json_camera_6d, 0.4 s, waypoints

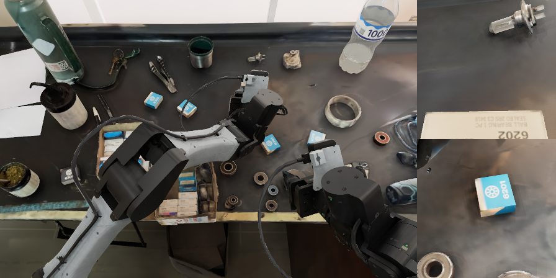R 190 68 613, -22 -40 89, 96 -26 12, 63. L 108 -129 817, 5 -65 75, 100 8 0, 35. Camera 708, -3 -49 -87
{"right": {"position": [0.190, 0.068, 0.613], "rotation": [-0.186, -0.880, -0.437, 0.957, -0.263, 0.121], "gripper": 0.063}, "left": {"position": [0.108, -0.129, 0.817], "rotation": [0.058, -0.752, -0.656, 0.997, 0.078, -0.001], "gripper": 0.035}}

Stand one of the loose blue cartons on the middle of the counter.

{"right": {"position": [0.190, 0.068, 0.613], "rotation": [-0.186, -0.880, -0.437, 0.957, -0.263, 0.121], "gripper": 0.063}, "left": {"position": [0.111, -0.118, 0.844], "rotation": [-0.032, -0.755, -0.655, 0.999, -0.005, -0.043], "gripper": 0.030}}
